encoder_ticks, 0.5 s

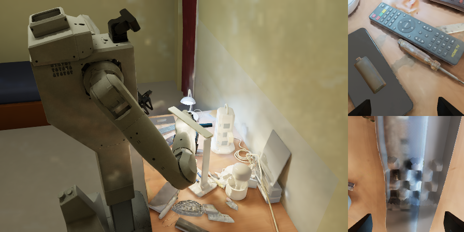R joints -32 -33 69 104 63 -4 87, 448 -53 38, 20 -12 -97, 49 87 -1, 63. L joints -6 95 -53 -127 54 -2 -6, 304 308 110, 50 -49 -72, -71 -71 -1, 57. Camera -140 -1201 1141, 31 77 -56, 93 -37 0
1686,1668,2832,3233,2759,2007,3041,63,1979,3132,1444,605,2667,2027,1979,57

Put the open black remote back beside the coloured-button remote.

1670,1674,2870,3211,2758,1975,3021,64,1979,3132,1444,605,2667,2027,1979,58
